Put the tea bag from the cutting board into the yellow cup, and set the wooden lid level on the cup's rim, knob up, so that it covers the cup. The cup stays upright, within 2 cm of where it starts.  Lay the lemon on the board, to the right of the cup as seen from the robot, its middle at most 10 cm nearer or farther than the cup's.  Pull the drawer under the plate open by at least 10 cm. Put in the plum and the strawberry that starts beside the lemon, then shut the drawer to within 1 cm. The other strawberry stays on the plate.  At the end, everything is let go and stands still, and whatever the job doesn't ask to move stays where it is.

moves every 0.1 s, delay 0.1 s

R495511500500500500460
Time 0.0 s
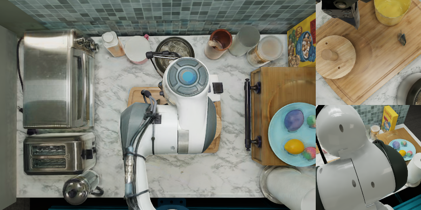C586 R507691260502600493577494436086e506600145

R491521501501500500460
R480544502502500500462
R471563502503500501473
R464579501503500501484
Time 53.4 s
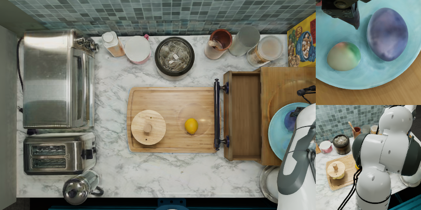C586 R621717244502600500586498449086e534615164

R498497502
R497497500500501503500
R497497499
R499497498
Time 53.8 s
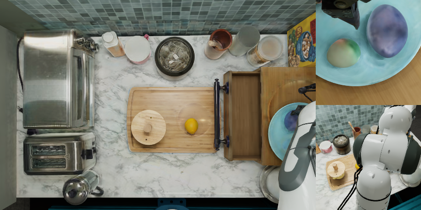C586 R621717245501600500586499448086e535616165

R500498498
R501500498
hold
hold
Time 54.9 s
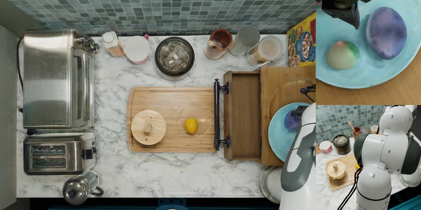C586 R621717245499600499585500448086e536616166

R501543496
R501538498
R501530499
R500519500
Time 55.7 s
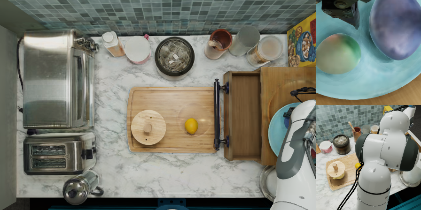C586 R621731243499600498585500448086e538620169

R498503501
R498503501
R498503500
R497502500
R496500499
R496497499
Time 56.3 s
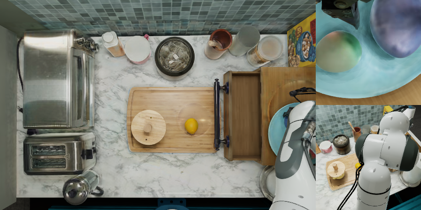C586 R622733244500600499585500448086e538620169

R497495499
R498496499
R499497499
hold
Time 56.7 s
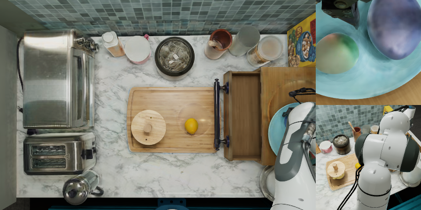C586 R621732244500600500585500448086e537619168

hold
R501502500
R502502500
R502501500
R502501500
R502501500499500500460
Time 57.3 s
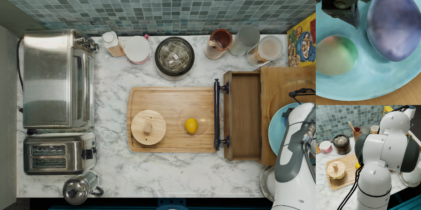C586 R620732244500600500585501448086e537618168

R502501500499500500460
R502501500499500500460
R502501500499500500460
R502501500499500500460
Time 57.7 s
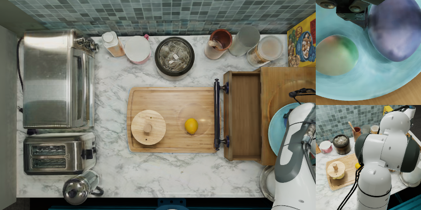C586 R621731244500600500585501448067e537618168

R502501500499500500460
R502501500499500500460
R502501500
R502501500
hold
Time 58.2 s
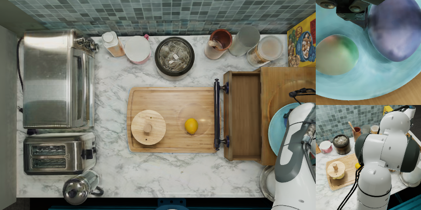C586 R621731244500600500585500448067e537618168

hold
R500488499
R500475499
R498458499500508500490
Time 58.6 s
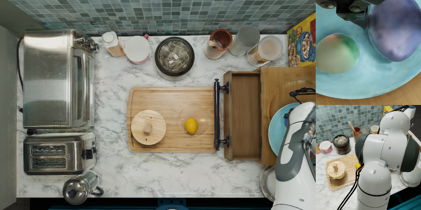C586 R621731244500600500585500448067e537619168

R497446499500515499490
R477446498501527499490
R458452497501536499490
R434467497500547500490
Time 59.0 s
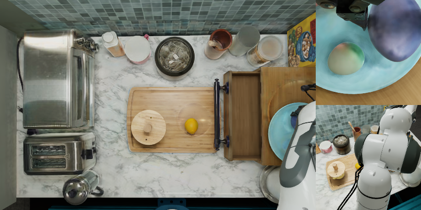C586 R621720245500600500576500435067e535616166

R417480495500554501490
R406491491500557501490
R402496489501557500490
R417510488502543499490
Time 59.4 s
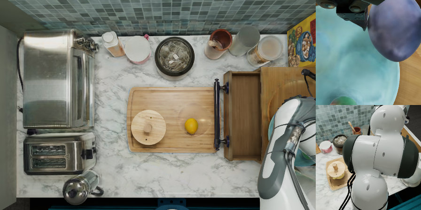C586 R600714248500600497533498406067e526610161

R431523487503530499490
R456540486504518500490
R474551487504510500490
R486557489503506500490
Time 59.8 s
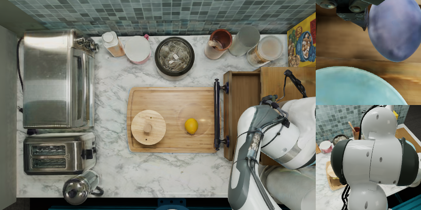C586 R582721247500600497504497400067e520605156

R490559493503504500490
R491560499504504501490
R492561501504503501490
R493556502504502501490
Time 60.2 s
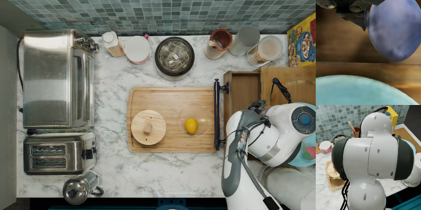C586 R581739244501600497501497400067e521608160

R495551501504501501490
R496538502504501501490
R496526501504501501490
R496514502504501501490
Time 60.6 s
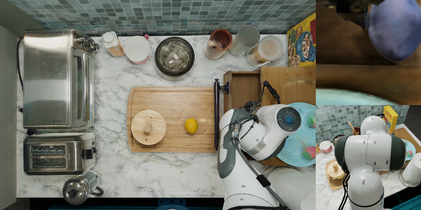C586 R580755244500600496501496400067e523613168

R496506502504501501490
R496501503504501501490
R496500502504501501490
R496499502504501500490
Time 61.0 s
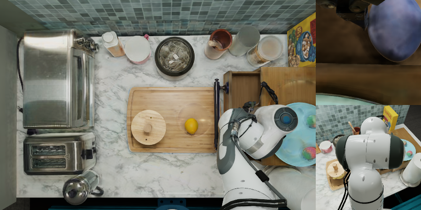C586 R580758244500600497501497400067e523614170

R496499502504501500490
R495500502504501500490
R495500501503501501490
R495500500503501501490
R495500498
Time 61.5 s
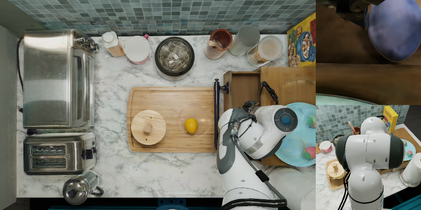C586 R580758245500600498500498400067e523614170

R495500497
R495500497
R495500497
R496500497
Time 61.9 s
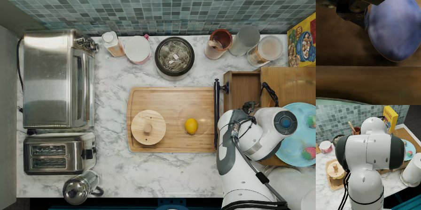C586 R580758245500600500500500400067e523614169

R498500498
hold
hold
hold
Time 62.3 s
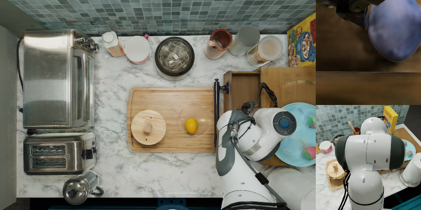C586 R579758245500600500500500400067e523614169

R501500499499500500514
R501500499499500500513
R501500499499500500513
R501499500499500500508
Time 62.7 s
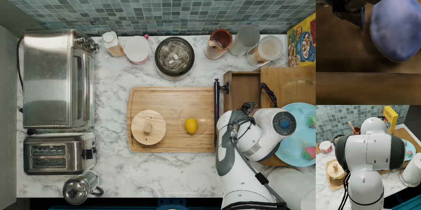C586 R579758244500600500500500400077e523614169

R502497502
R503497503
R503497503
R503497503
R503497502
R502498502
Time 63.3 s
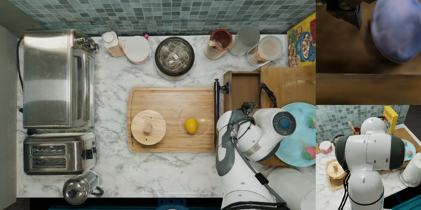C586 R579758244500600500500500400080e523614169

R502499500
R502486499
R502473499
R502447498
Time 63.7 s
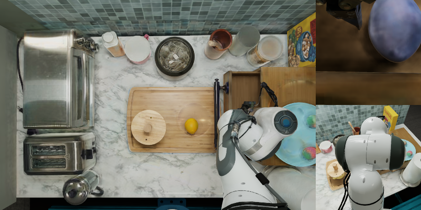C586 R579757245499600500500500400080e523613168

R501425498
R509414491501500499491
R518412484501499500491
R538431471501499500493
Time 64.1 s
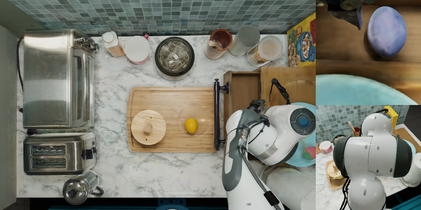C586 R582737245500600499501499400074e522608160

R555451462
R569472455
R576485453499498499500
R578491455499497499500
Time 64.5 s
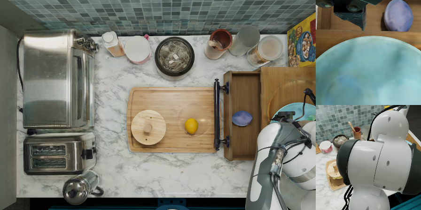C586 R599720233500600500501500400071e523604151

R578493459499497500500
R576494465500497500500
R574495470
R559498480
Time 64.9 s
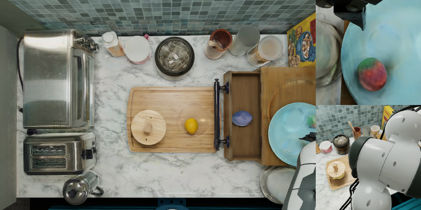C586 R622716217500600500502500400071e529606150

R546500488
R526503500
R513504507
R505504510
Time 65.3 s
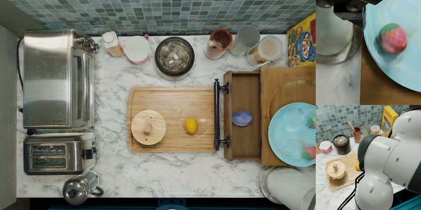C586 R636714210500600499503499400071e534609153

R502504510
R501503509
R501503507
R501502504
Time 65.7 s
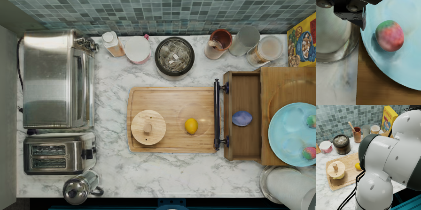C586 R636715211500600500504500400071e535610155

R500502502
hold
hold
hold
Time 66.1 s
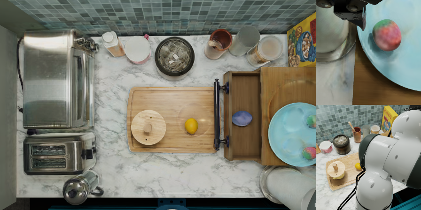C586 R636716212500600500504500400071e536611156

hold
R500511499
R500524499
R499535499
R500543499
R501539500
R501531500
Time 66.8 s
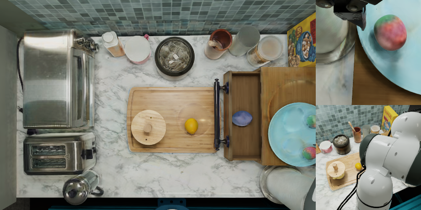C586 R636724212498600499504499400071e537612158

R501521501
R500513502
R499507502
R499505502
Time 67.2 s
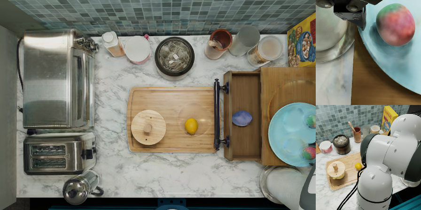C586 R636730212498600498504498400071e538614160

R499504502
R499504502
R499504502
R499504502
R498503501
R497501500
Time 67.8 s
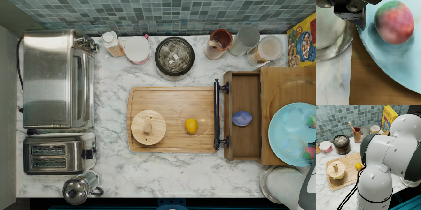C586 R637731212500600499504499400071e538614160

R498499499
R498497498
R498496498
R498497499
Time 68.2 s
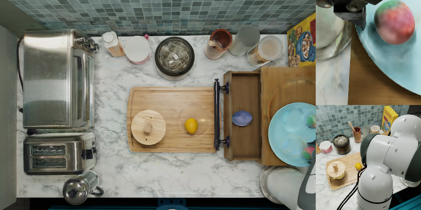C586 R636732212500600500504500400071e538614160

R499498500
hold
hold
hold
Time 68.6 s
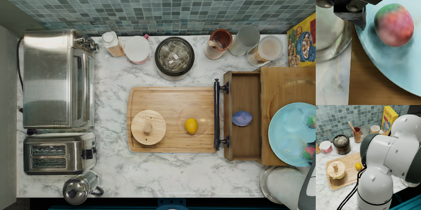C586 R636731212500600501504501400071e538613159

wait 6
R501501499499499500460
R501501499499499500460
R501501499499499500460
R501501499499500500460
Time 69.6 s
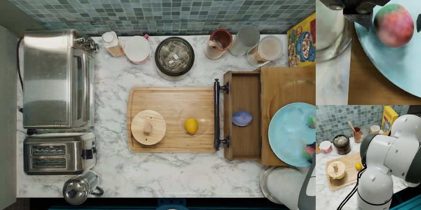C586 R636731213500600501504501400053e538613159

R501501499499500500460
R501501499499500500460
R501501499499500500460
R501501499499500500460
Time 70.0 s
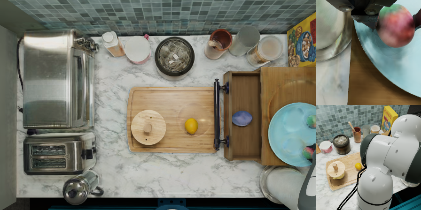C586 R636731213500600501505501400045e538613159

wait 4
R499489501
R498476502
R486466514
R474457527
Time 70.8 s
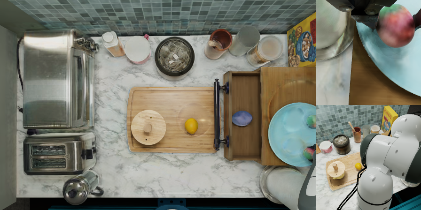C586 R636729212500600499506499400045e537613159

R454461544501503500490
R439469556502503501490
R430479562502503501490
R428487562501503501490
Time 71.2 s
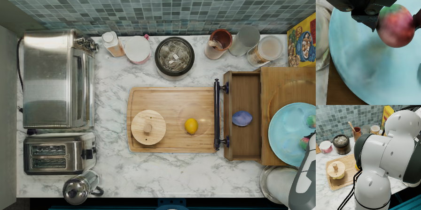C586 R626721226501600499505499400045e533611159

R428491558501503501490
R430492556501504501490
R431491556501504501490
R433490557501504500490
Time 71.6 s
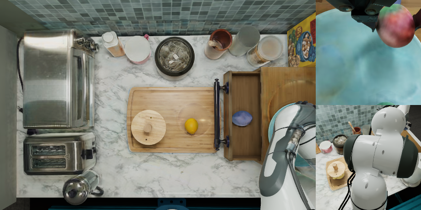C586 R605721246500600499503499400045e527611163

R439495554501503500490
R445502551
R462519537
R476534527
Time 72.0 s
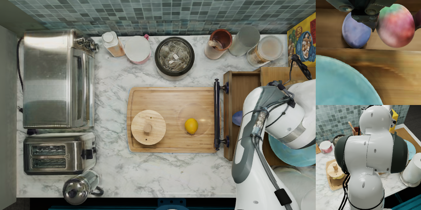C586 R586721262500600499502499400045e522612167

R491547516
R499553512502503500490
R500555509503503501490
R497555508504503501490
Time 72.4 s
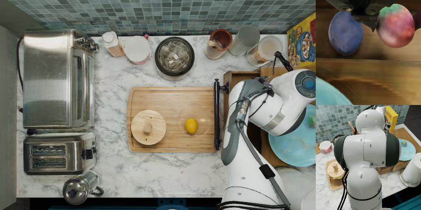C586 R582736265501600496502496400045e522617174

R496549507505502502490
R495543507505502502490
R495530507505501502490
R496519507505501502490
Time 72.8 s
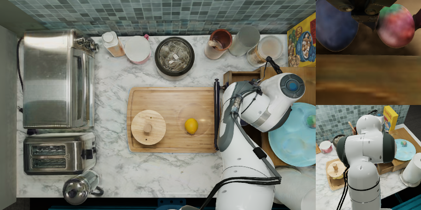C586 R583753265501600495500495400045e524623180

R496509507505500502490
R496502507505500502490
R495500507505501502490
R495500507505501502490
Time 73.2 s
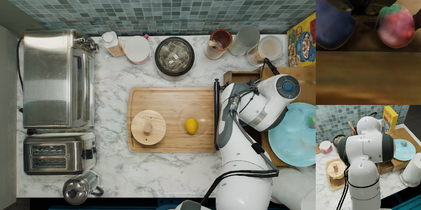C586 R583757265501600495500495400045e525625182

R495500507505501502490
R495500507505501502490
R495500506505501501490
R495500506505500501490
R495500504504500501490
R495500501
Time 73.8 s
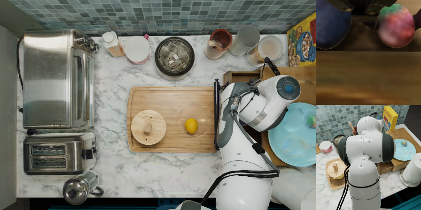C586 R583757267501600498500498400045e525625182

R495500498
R495500497
R496500497
R496500497
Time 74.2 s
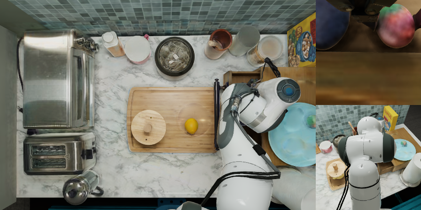C586 R582757268501600501500501400045e525625181

R497500497
R499500498
R500500498
hold
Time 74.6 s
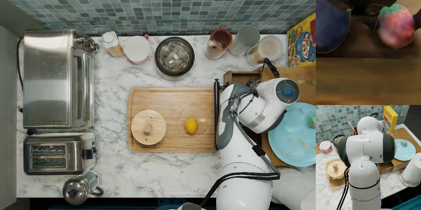C586 R581757267500600501500501400045e525624181

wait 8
R501500499499500500514
R501500499499500500513
R501500499499500500513
R502498501500500500507
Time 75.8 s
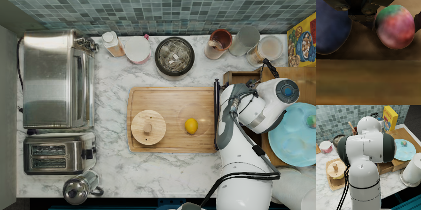C586 R581758266500600500500500400054e525624181

R504496504
R504496505
R504496505
R503496505
R502496505
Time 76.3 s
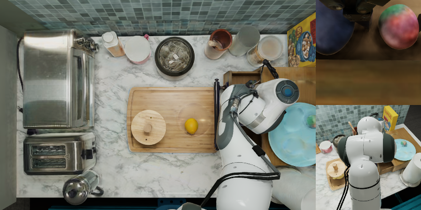C586 R581758266500600499500499400058e525624181

R501498503
hold
R500487500
R500473500
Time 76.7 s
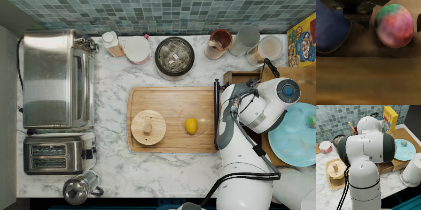C586 R581757267500600500500500400058e525624180

R498449499
R496429497
R482430494
R468439492
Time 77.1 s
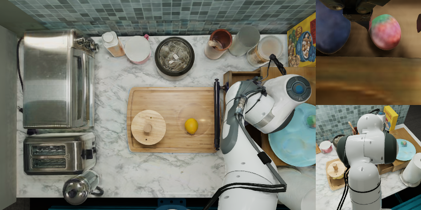C586 R582744269499600501501501400058e524620177

R443465488
R424488484498502498500
R410505480497502498500
R405512480498501498500
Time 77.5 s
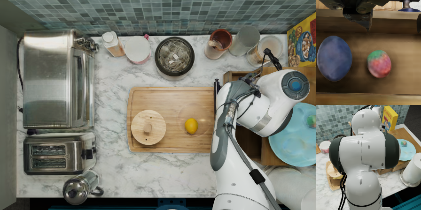C586 R567731269498600501501501400058e518613169

R418521483
R434527484501502497500
R462532486502502497500
R483535489502502497500
